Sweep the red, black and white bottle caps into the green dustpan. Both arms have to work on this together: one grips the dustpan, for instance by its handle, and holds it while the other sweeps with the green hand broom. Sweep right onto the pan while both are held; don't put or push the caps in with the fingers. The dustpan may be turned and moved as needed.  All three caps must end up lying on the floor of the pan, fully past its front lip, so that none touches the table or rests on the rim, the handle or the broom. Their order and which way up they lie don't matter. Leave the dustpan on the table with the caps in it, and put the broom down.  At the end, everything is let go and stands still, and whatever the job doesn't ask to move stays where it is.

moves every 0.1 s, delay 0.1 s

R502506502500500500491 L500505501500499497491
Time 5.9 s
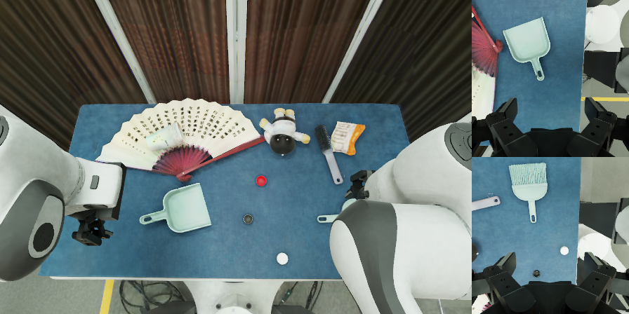C568 R555649276497600496498496400085e553561161 L431649280502600497500497400085e427562164

R504511504500499499491 L500510502500497495491
R509528508501499498484 L499525505501494489484
R514545512501498497491 L498539507502491483491
R521568515500497495484 L497560508502488478484
R525584516500496495491 L496574508503487474491
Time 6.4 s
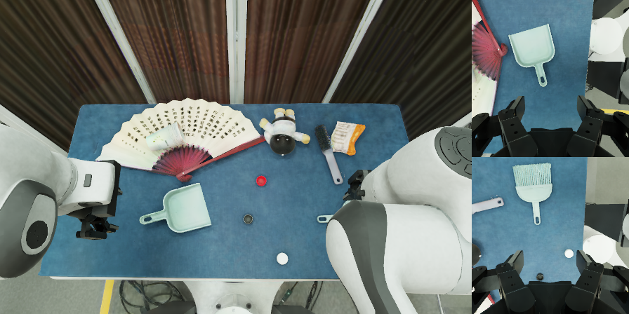C568 R556654279499600499498499400066e553560165 L431654282513599499506499400066e426561167

R527599518499495495486 L497588508504486473486
R527609518499495495493 L497597509505486473493
R526611517499495495495 L498599508505487476495
R524611516498496495500 L496598508504488479500
R519593513498497496500 L493583506502492487500
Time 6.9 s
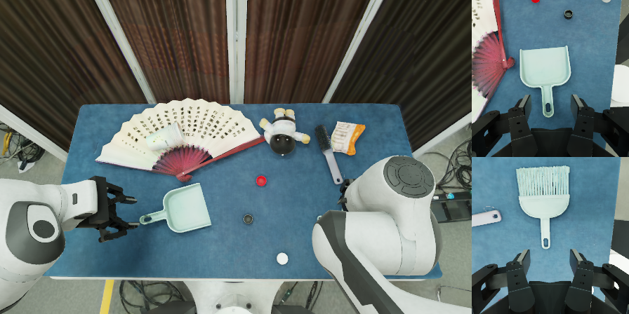C568 R565688285506600502503502400051e554554191 L432682286549586513525501403051e419556186

R514576511498499498500 L490569507501495493500e522502606
R508548510 L489546508
R505526510 L491527509
R504510508 L495513508
R504503506 L499505506
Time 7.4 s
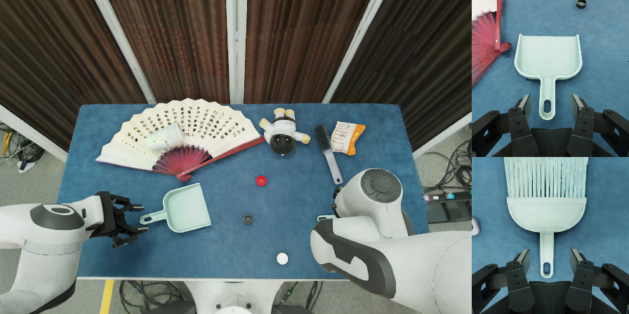C568 R568710287508600500505499400051e557557219 L429702286555581518533499405051e421555213

R503501503 L502502504
R503502501 L502502501
R502503500 L501502499
R502503500 L500502499
R501503500
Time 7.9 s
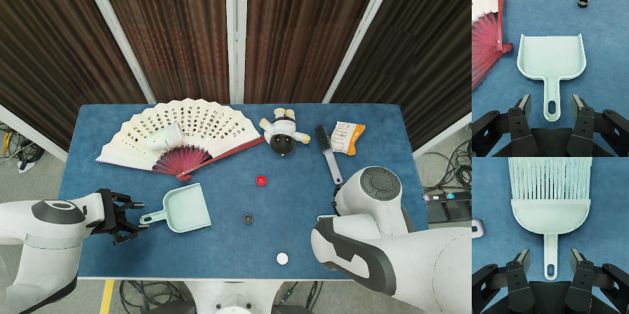C568 R569710289508600500504500400051e558558220 L429702287556581518531500405051e422556216

R501502500
hold
hold
hold
hold
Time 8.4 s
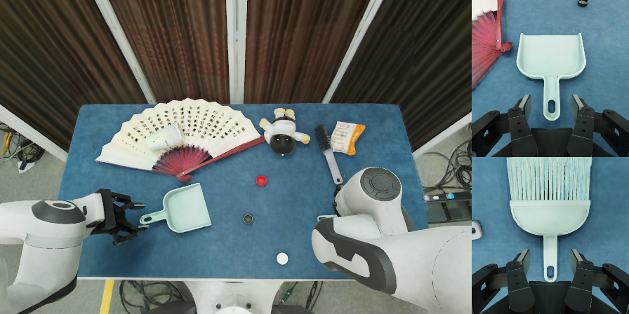C568 R569710289508600500504500400051e558558221 L429703287556581518531500405051e422556217

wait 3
R500503499 L501505499
R500507499 L502511499
R501512499 L502518498
R501515499 L501524498
R500515500 L499525499
R500514500 L498524500
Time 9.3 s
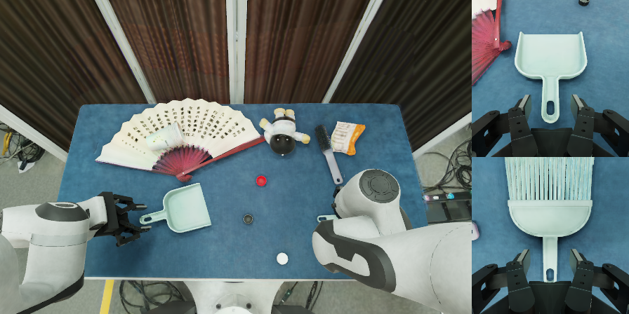C568 R569713288508600500505500400051e558559223 L430706287557580520532501405051e424557221

R500511501 L498520500
R499509502 L499516500
R499506502500500500489 L501512500499501501494
R499504502500500499489 L502509500499500501494
R499502502500500499491 L502506500
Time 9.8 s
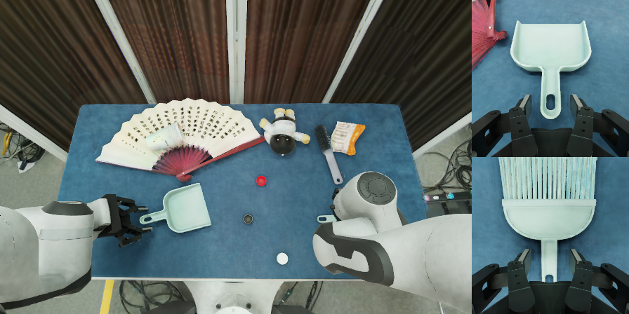C568 R570717288508600500505500400044e559560227 L429712287556581519532500405047e427559229

R498501501 L502505500
R497501501 L502503500
R496501501 L502503499
R497500501 L502503499
R498500501 L502503499
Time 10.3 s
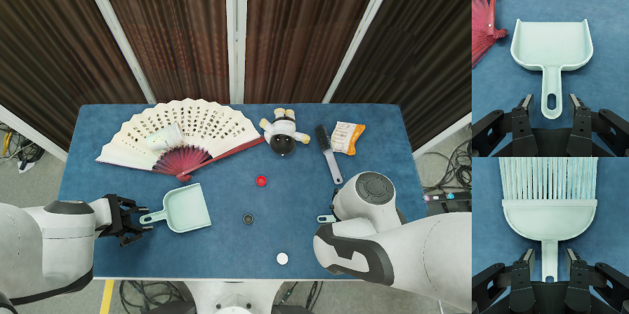C568 R569717288509600500505500400039e559561228 L429712287556581519532500405044e428560230

L502502499
hold
hold
L498500500
L497500500
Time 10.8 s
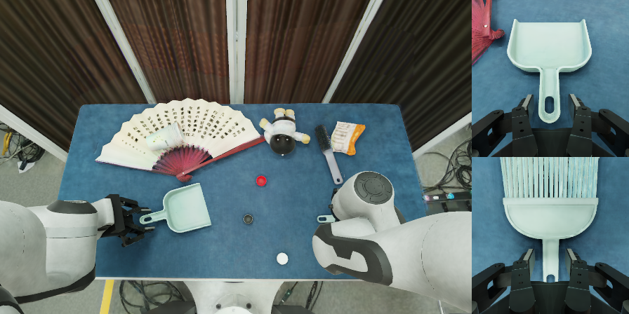C568 R569717289509600500504500400039e559561228 L430713287556581518531500405044e429560231

L497500500
hold
hold
hold
hold
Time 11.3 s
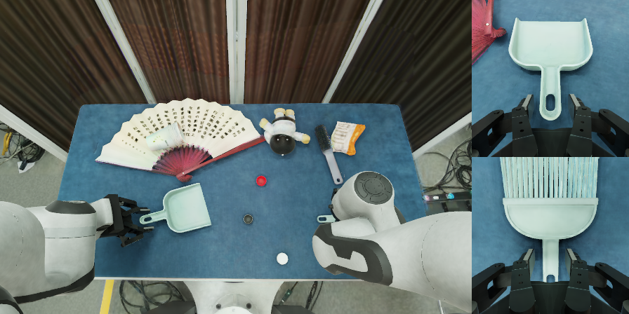C568 R569717289509600500504500400039e559561228 L430713287556581518532500405044e428560231

hold
R500500500500500500482 L500500500500501500477
R500500500500500500482 L500499500500501500477
R500500500500500500463 L500499500500501500460
R500500500500500500473 L500499500500500500469
R500500500500500500480 L500499499500500500471
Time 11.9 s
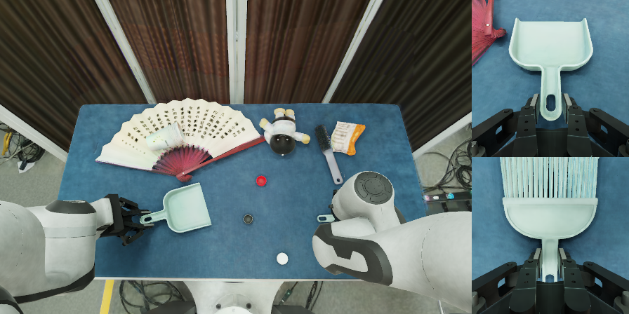C568 R569717289509600500504500400020e559561228 L430713287556581519532500405029e428560231

R500499500500500500480 L500499499500500500471
R500483499500499501480 L500496499500501500471
R500466499 L500494499
R500441495500493502490 L502489501
R500419490499488503490 L503485502500502500490
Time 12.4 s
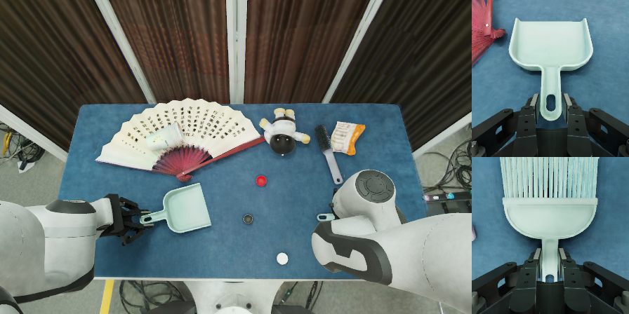C568 R569714290508600500504500400020e558560224 L430713287555581518531500405029e428560231

R499416483499480505490 L506484504500503500490
R498421475499474507490 L509484506500504500490
R494444468498467510490 L512488507499506500490
R492465463497461512490 L514492508499507501490
R490481461494456513490 L517494510498508501490
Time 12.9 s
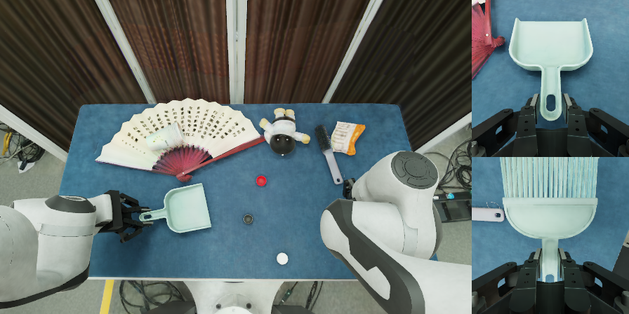C568 R570689287502600500535499406020e556554198 L431710289556582514523501403029e428559228

R489488461492452514490 L519494511498509501490
R487488462490448514490 L519495511498510502490
R486486464489445514490 L519495512498511502490
R485483465487443513490 L520496512497512502490
R486480467486442511490 L520497512497512502490
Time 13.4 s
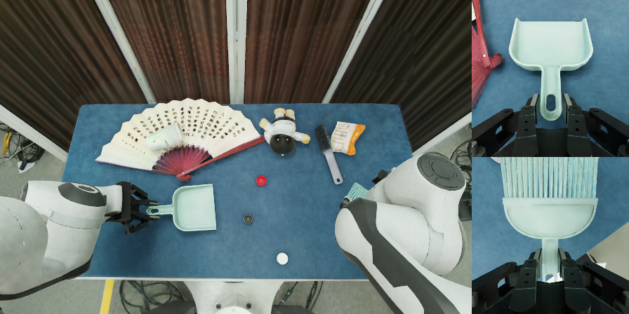C568 R568686275493599486580497440020e558554189 L436708293555583508511503401029e429559228

R488479467484441508490 L521497512497512501490
R489478466484441506490 L521498511497512501490
R490477466483442503490 L521498511496512501490
R490477466483443501490 L520498511496512502490
R490477466484445499490 L519498511497511502490
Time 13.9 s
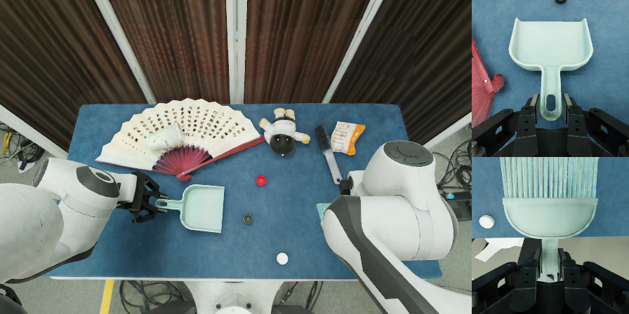C568 R565681264505593465600497507020e560554187 L443706297553585499494503400029e432560230

R490477467486447498490 L519498510497510502490
R491490468488452496490 L518500508497509501490
R493504468489456496490 L516501507497509501490
R495524468491463495490 L514503506497507501490
R498539470491467495490 L512504505497506501490
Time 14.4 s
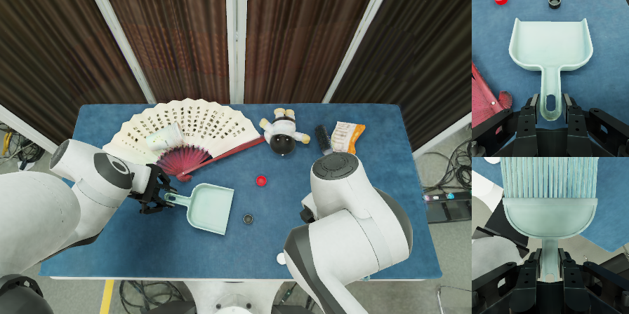C568 R561678256534586462578498563020e560555184 L448706301550586493480503402029e435561233

R499541477494475497490 L510504503497505501490
R499539483495481498490 L508504501497504501490
R500526489496488500490 L505502500497502500490
R500514494497492501490 L504501499497501500490
R500506497498495501490 L503500499497500499490
